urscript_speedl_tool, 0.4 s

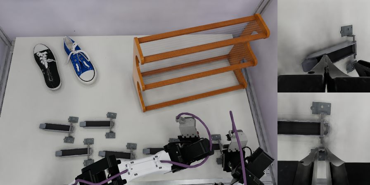R 374 964 171, -4 74 67, 100 -3 9, 14. L 276 971 213, 47 67 58, 84 -53 -7, 0. Camera 1003, 3 91 42, 100 -4 0

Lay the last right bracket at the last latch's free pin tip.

speedl(in_tool([0.001, 0.006, 0.010, -0.02, 0.00, 0.02]), a=5) # right
rq_move(255) # right
speedl(in_tool([0.000, 0.000, 0.000, 0.00, 0.00, 0.00]), a=5) # left
rq_move(255) # left
